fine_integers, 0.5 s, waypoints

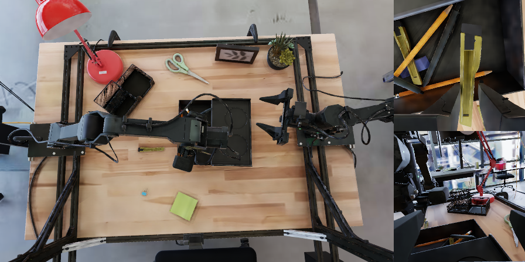R 32 -223 203, 24 97 4, 96 -24 -11, 80. L -46 4 105, -1 1 -100, -95 32 1, 14. Camera -155 -13 970, 17 -1 -98, -4 -100 0
3230,-22254,20272,-13908,-9612,-13285,7980,-4646,440,10512,18290,-25535,-155,1435

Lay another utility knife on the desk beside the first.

3242,-22253,20252,-13920,-9633,-13278,7980,-4361,836,12322,18599,-25003,-103,0
